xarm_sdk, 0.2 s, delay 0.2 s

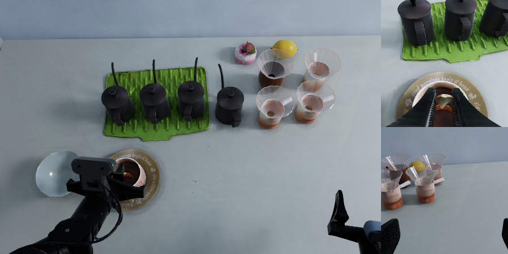R 180 -318 170, 97 -9 -23, -10 -100 0, 100. L 239 218 152, 80 -4 -60, -5 -100 -1, 16. Camera -1 6 862, 44 6 -90, 5 -100 -4
right.set_servo_cartesian([179.9, -318.5, 170.4, 180.0, -76.5, -5.5])
right.set_gripper_position(850)
left.set_servo_cartesian([238.5, 218.4, 152.0, -179.4, -53.3, -3.6])
left.set_gripper_position(140)

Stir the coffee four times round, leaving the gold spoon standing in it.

right.set_servo_cartesian([179.9, -318.5, 170.5, 179.8, -76.5, -5.4])
left.set_servo_cartesian([262.6, 211.4, 152.3, -179.8, -53.2, -3.1])
left.set_gripper_position(0)
